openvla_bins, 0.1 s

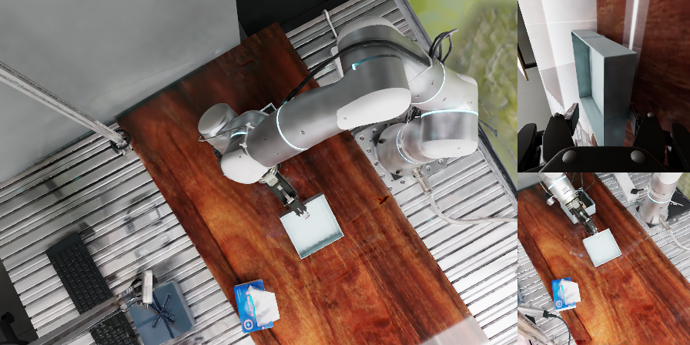R 130 111 1431, 58 59 57, -31 -49 82, 60. Camera 1503, 0 -9 -100

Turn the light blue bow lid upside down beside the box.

127 127 132 128 128 128 160
